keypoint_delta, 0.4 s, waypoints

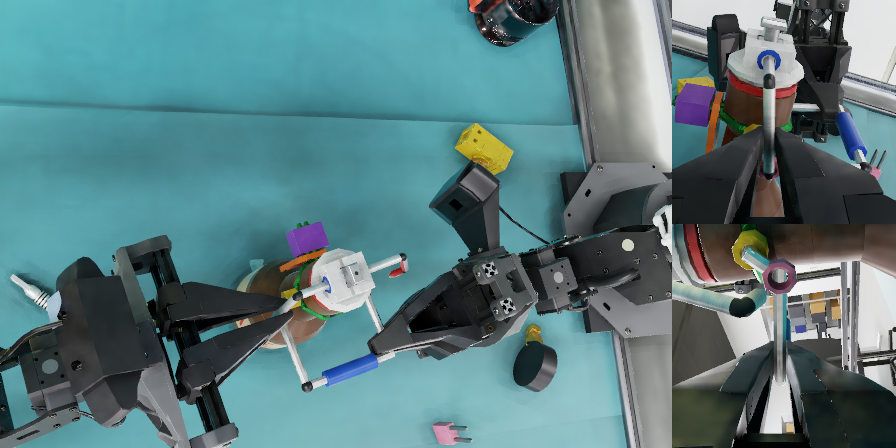R 264 553 49, -94 -1 -35, 5 99 -15, 2. L 169 537 67, 94 -5 33, 32 -21 -93, 4. Camera 696, 36 90 23, 93 -37 0

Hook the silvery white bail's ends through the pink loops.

R500500499499485505501515499 L500499500499501506501499498
